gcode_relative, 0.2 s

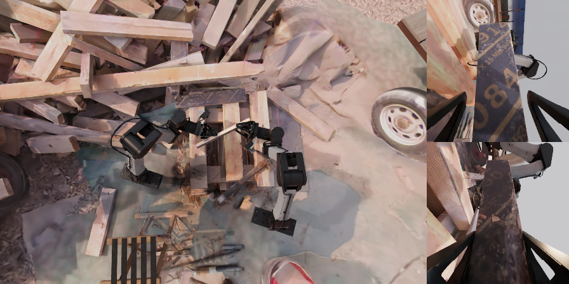R 366 -40 131, -9 100 3, -5 -4 100, 75. L 296 56 132, 1 -100 -5, -10 -6 99, 98. Camera 50 -18 1168, 20 6 -98, 31 -95 0

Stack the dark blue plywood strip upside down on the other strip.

T1 G91 G1 X0.7 Y-0.1 Z0.3 A-0.3 B0.0 C0.0 S34.3
T2 G91 G1 X-2.3 Y-4.7 Z-1.2 A0.3 B0.1 C0.0 S98.1
